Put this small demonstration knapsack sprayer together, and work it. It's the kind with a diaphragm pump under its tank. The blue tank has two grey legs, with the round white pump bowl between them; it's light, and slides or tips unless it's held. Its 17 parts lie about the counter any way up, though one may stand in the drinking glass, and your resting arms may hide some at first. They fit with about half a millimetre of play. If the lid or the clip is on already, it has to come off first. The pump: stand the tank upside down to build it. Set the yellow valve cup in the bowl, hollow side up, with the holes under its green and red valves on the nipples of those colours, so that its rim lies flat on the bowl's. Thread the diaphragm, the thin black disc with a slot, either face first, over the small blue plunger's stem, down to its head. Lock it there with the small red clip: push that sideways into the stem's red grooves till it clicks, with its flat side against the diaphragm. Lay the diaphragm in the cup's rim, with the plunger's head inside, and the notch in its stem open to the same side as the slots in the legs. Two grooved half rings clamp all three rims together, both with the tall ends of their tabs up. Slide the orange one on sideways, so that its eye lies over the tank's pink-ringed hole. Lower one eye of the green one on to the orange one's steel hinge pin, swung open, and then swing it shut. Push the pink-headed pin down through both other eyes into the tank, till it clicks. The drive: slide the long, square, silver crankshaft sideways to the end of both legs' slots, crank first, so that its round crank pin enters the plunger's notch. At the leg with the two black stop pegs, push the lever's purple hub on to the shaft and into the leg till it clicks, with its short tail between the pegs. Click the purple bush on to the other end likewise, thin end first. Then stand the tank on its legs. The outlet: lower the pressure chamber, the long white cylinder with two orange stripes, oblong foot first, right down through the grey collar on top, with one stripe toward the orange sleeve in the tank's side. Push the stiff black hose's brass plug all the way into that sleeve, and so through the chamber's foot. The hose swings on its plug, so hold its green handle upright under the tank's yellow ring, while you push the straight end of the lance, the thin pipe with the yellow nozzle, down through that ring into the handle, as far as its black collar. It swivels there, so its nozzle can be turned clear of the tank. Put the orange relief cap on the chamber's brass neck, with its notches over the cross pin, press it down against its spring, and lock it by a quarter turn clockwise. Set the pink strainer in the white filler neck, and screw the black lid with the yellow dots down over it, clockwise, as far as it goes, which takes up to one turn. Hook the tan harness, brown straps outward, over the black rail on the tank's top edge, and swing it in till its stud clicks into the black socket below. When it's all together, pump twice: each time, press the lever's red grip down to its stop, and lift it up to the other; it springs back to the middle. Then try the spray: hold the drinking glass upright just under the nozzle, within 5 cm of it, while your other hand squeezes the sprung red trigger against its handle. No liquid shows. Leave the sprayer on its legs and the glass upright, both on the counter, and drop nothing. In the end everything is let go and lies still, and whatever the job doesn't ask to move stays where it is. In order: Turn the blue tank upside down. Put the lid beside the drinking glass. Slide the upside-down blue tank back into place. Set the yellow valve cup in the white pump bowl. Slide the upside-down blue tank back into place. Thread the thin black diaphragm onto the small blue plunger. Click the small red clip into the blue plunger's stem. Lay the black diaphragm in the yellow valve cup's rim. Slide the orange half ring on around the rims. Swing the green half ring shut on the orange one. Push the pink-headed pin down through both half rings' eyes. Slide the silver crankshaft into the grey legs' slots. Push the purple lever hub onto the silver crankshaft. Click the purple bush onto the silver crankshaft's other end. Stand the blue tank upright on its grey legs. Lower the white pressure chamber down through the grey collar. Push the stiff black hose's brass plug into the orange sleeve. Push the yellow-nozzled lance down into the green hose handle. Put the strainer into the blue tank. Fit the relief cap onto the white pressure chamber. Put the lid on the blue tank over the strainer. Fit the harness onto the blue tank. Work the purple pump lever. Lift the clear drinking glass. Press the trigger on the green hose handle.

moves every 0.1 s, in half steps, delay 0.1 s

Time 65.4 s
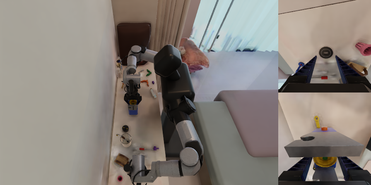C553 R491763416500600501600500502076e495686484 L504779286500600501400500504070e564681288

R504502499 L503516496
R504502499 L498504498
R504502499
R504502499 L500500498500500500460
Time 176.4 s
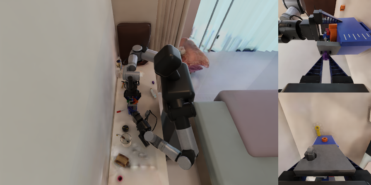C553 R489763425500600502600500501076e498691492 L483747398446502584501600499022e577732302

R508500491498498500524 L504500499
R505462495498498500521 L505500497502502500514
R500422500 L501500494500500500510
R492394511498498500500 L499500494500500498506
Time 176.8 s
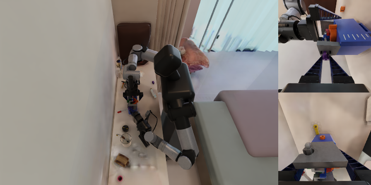C553 R491756424501600501600499503099e499688493 L483748398446501584501600499032e577732303

R492390523496498497500 L500496498
R498414551493498497492 L517494477
R510442573491498496492 L529496453
R534490596491500496489e577482610 L531502453482510519508
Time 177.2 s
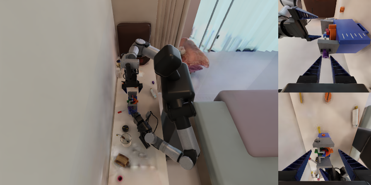C553 R491739434505600496600496505092e506680503 L486747393447501585501600500032e579729301

R551524604488500498493e601492621 L523504466462522538508
R564544612489500496490 L512508482450532549517
R564546610489500496493 L505508493442540556513
R564546612489500496490 L502506498442542560519
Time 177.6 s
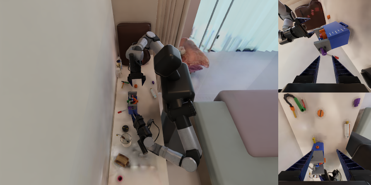C553 R501745456506599486600495506080e529675523 L490750389464517592466589470050e575722296

R566546612489502496493 L502508500444542560513
R571548605491502496490 L501514504444546558519
R578552601493500497494 L502518509444552556514
R589556590494496501490 L499526514447556555521
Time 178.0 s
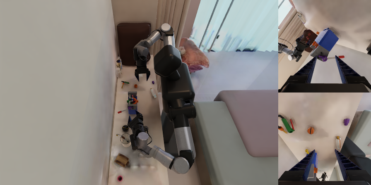C553 R515755477507597478599495509069e557661529 L491754389482544588422548460074e559714292

R594560583493494503493e572424455 L499532518451558554514
R602560575493494503490e549442458 L495542526455564552523
R603560577497494504493 L492550531456568551517
R563534541 L494526523476540528509
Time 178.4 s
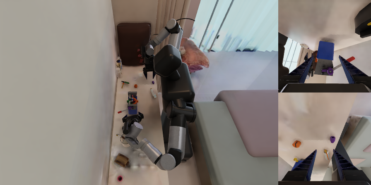C553 R533767494504597475599501517057e570650523 L490764393498569572400504493102e543712294

R522510510 L498500510495512507500
hold
hold
hold
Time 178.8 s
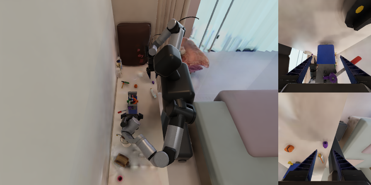C553 R536768495504597475599500516056e572649522 L490764394499571571400500498103e537714297

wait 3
R503522494498500500480 L501514516500496500500
R504542489500498500480 L500528533500494500500
R507548487500498498489 L505540548
R505544485 L503544549
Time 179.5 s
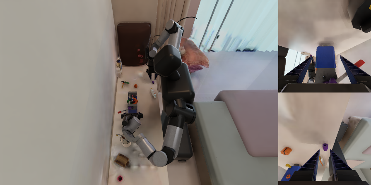C553 R537775494504597475599500516037e568652524 L490769400497571570400500496103e535717299

R504530491 L501536539502500500482
R503516496 L499526526500500500482
R500508500 L500514512500500500489
R500504500 L501504504
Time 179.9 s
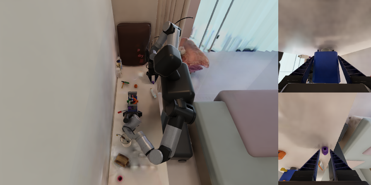C553 R537779492505597475599500517037e565655526 L490775406497571570400500496086e533722302

R500500500500500500464 L500502500500500500460
R500500500500500500464 L500502500500500498460
R500500500500500500477 L500502500500500498460
R500500500500500500480 L500502500500500500460
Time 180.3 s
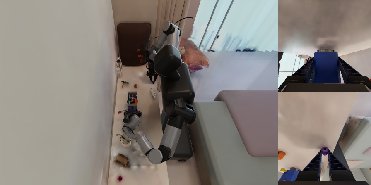C553 R537779492505597475599499516021e565655526 L490774406497571571400500496076e533722303

R500500500500500500480 L500502500500500500460
R500500500500500500480
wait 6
R496468497
R493436495
R459430468500502502490
